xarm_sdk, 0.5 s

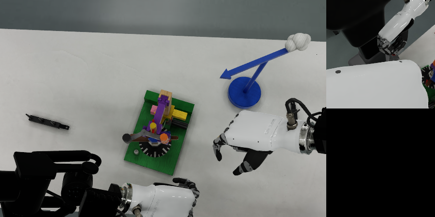R 290 -112 291, -63 42 -66, 63 77 -12, 32, tips -42 128 184, -42 178 195, -48 131 147, -67 136 137, -87 143 129. L 223 -23 169, 16 -24 -96, -39 -91 16, 21, tips 18 113 196, 17 170 199, 28 130 154, 49 134 148, 71 139 144. Camera 195 9 956, 30 2 -96, 6 -100 0
right.set_servo_cartesian([290.5, -111.8, 291.5, -169.9, -48.3, 132.8])
right.set_gripper_position(287)
right.move_thumb(-42.1, 127.8, 184.2)
right.move_index(-41.9, 178.4, 195.4)
right.move_middle(-47.6, 131.2, 147.2)
right.move_ring(-67.4, 135.6, 137.1)
right.move_little(-87.3, 143.1, 129.5)
left.set_servo_cartesian([223.2, -22.8, 169.1, 170.3, -13.5, -21.0])
left.set_gripper_position(178)
left.move_thumb(17.7, 112.6, 195.6)
left.move_index(16.6, 169.9, 199.2)
left.move_middle(27.6, 129.6, 154.0)
left.move_ring(49.1, 133.6, 148.4)
left.move_little(70.7, 138.8, 144.4)

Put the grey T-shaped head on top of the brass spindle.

right.set_servo_cartesian([274.2, -9.8, 325.2, -148.5, -63.8, 115.5])
right.set_gripper_position(358)
right.move_thumb(-42.1, 128.0, 184.2)
right.move_index(-41.9, 178.3, 195.4)
left.set_servo_cartesian([231.5, 15.0, 289.8, 164.5, -28.6, -26.3])
left.set_gripper_position(0)
left.move_index(16.6, 169.6, 199.2)
left.move_middle(27.6, 129.6, 153.9)
